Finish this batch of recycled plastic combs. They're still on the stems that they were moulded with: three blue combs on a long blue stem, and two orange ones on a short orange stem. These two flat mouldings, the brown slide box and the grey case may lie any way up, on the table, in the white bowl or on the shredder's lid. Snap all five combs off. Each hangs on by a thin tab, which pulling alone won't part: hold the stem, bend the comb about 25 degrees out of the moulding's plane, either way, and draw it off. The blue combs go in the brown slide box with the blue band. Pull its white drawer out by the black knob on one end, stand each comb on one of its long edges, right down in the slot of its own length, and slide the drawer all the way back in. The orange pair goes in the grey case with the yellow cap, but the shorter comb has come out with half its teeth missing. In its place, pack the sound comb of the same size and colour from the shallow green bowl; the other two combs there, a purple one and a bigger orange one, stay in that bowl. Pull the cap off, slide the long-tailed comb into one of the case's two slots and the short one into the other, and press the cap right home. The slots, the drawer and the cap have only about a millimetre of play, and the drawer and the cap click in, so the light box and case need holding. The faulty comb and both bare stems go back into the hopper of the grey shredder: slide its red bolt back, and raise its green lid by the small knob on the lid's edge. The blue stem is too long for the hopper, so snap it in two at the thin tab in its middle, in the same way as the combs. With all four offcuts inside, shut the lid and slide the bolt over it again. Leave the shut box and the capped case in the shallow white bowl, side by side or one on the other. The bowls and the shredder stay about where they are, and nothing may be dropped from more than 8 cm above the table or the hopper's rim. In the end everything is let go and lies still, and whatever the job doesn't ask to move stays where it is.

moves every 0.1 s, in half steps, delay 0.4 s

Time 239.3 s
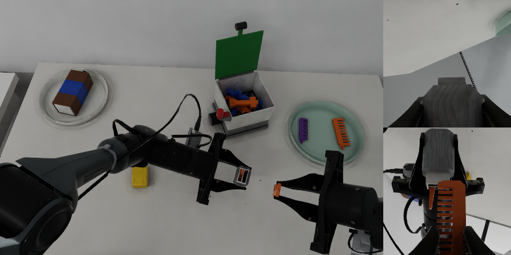C560 R533618287435565540476533409020 L527647304591539487528465589039

R486490537508508505490
R480498537506506504490
R474500532504504504490
R474500528504504504490
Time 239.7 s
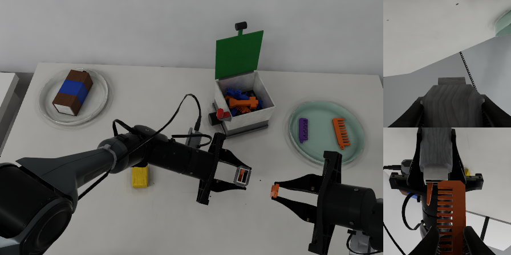C560 R532617287434563540476533409020 L527647304591539487528465589039

R474500528504504504490
R472500528506504504490
R481496523506504502490
R491490519506504502490
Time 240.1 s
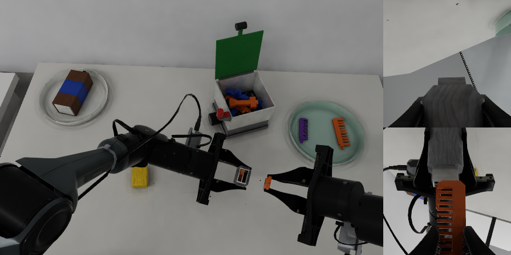C560 R529619291434563542474533409020 L527647304591539487528465589039

R497486516504504502490
R499486514506502502490
R499486514506502502490
R501488512506502502490
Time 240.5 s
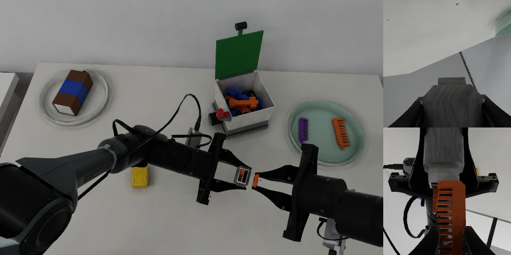C560 R525621292434562542474533409020 L527647304591539487528465589039

R501490512
R501492508
R500494506
R500498504
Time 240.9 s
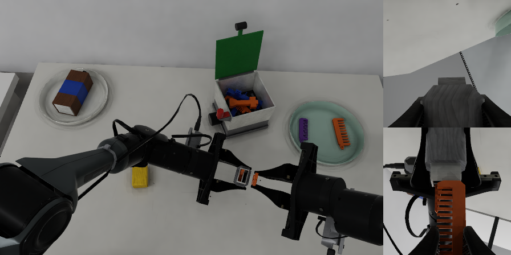C560 R525620293434562543473533410020 L527647304591539487528465589039

hold
hold
hold
hold
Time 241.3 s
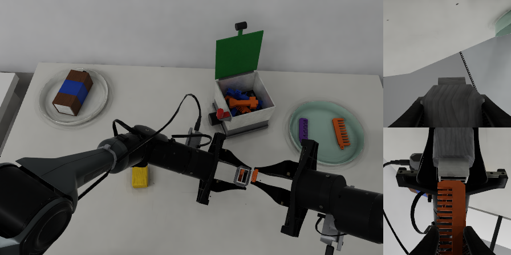C560 R525619294434561544472535410020 L527647304591539487528465589039

R496502500
R490504501
R490504501
R486504499
R484504499
R488504499
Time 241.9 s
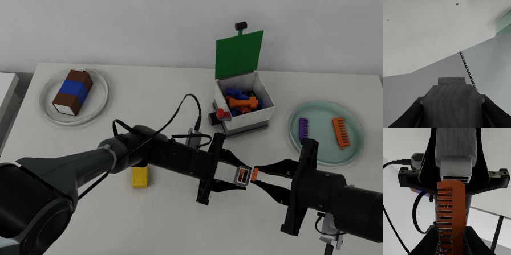C560 R525619295434560545472535411020 L527647304591539487528465589039

R492502501
R496500498
hold
hold
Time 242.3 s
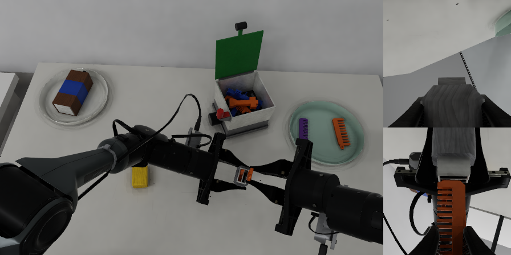C560 R523620295434560544472535411020 L527647304591539487528465589039

hold
hold
hold
hold
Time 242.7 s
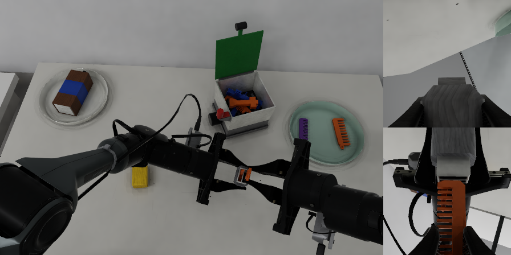C560 R522621295434560544471534411020 L527647304591539487528465589039

hold
R500500502
R498500504
R500506504
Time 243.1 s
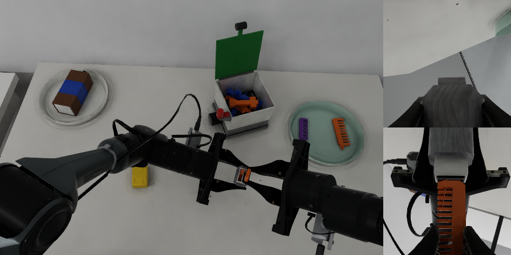C560 R522621295434561544472534410020 L527647304591539487528465589039

R500512506
R498514506
R498516504
R496516502
R496516502
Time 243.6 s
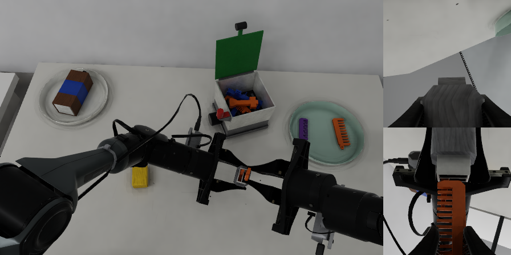C560 R522620295434560545472535411020 L527647304591539487528465589039

R500520500
R504522500
R506524500
R506522500
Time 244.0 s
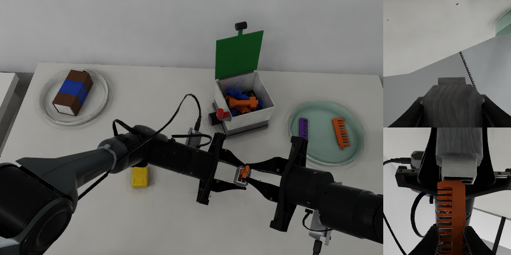C560 R521621296434560545472536411020 L527647304591539487528465589039

R506522498
R506520498
R506520498494500496490
R506520498494500496490
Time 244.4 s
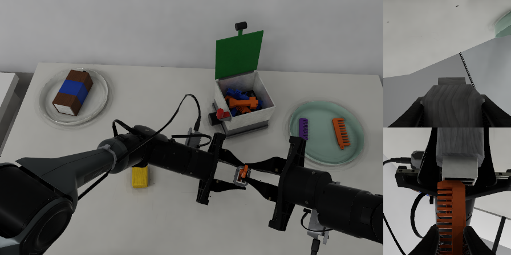C560 R521622297433559545472537411020 L527647305591540488528465589039

R506520498494500498490
R506520498
R506518496
R506516496 L502496498
R504514496 L502496496
R504512496 L502496498
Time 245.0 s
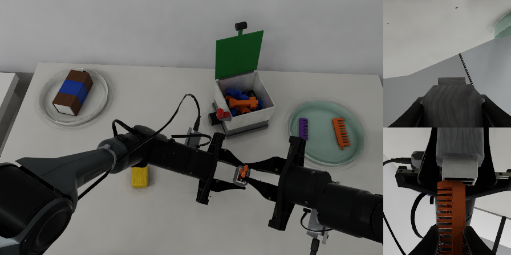C560 R521622297433559545472537411020 L527648305591540488527465590039

R504512496 L502494498
R502510498 L500494498
R502508498 L500492500
R502508498 L500492500
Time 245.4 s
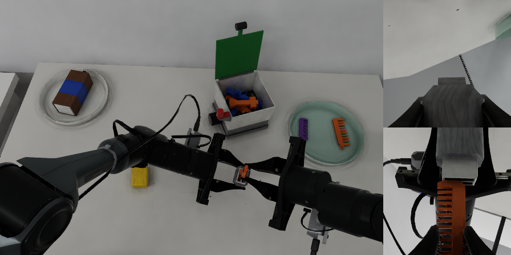C560 R521622297433559545472536411020 L527648305591540488527465590039

R502502496 L500492500
R499496492 L500494500
R499488490 L500494500
R497482486 L500494500
R497480484 L500494500
R495478486 L500496502
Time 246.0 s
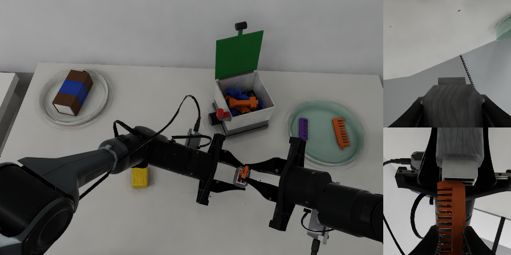C560 R521623297433559545472536411020 L527648305591541488528465590039

R495476492
R494472496506500502490 L499514510
R492470497508498503490 L497520512500496506490
R492468497508498503490 L497520512500496504490
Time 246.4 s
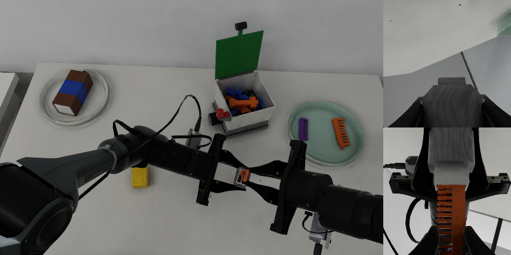C560 R522623295434562543472533410020 L527646303591539486529465589039

R492470499506498504490 L495518512500494504490
R492476499506498504490 L495520512500496504490
R494482500 L497516508
R496490500 L498510502
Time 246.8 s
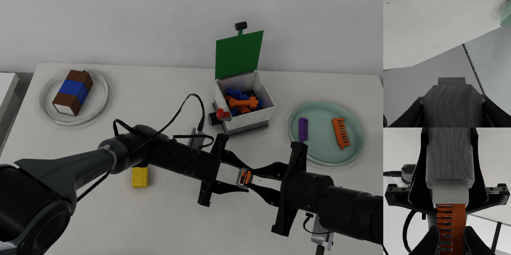C560 R523624295435563543472533410020 L528645302592537485530464588039

R498492502
R498496504 L504496494
R498496502 L504496494
L504496494
